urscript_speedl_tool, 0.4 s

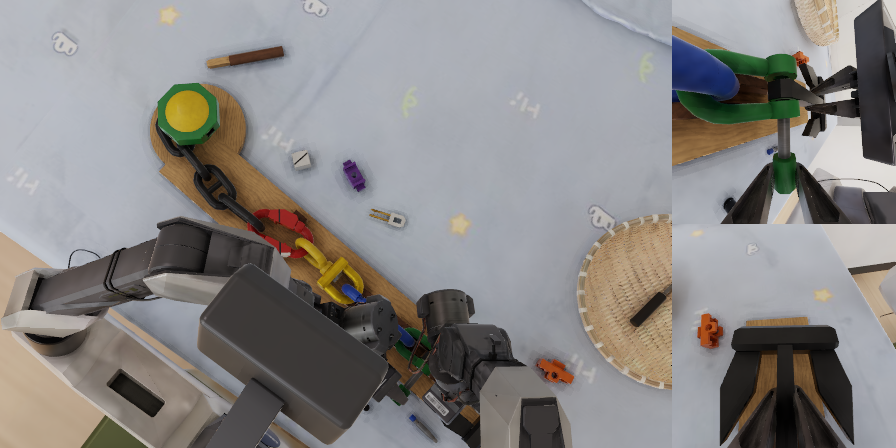R 192 1118 -47, 24 94 -24, -69 0 -72, 14. L 91 1116 -47, 60 62 -50, 44 -78 -44, 20. Camera 1190, 0 98 18, 100 0 0

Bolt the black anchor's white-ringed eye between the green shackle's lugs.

speedl(in_tool([0.004, 0.000, 0.000, 0.00, 0.00, 0.00]), a=5) # right
rq_move(255) # right
speedl(in_tool([0.000, 0.001, -0.002, 0.00, 0.01, 0.00]), a=5) # left
rq_move(255) # left
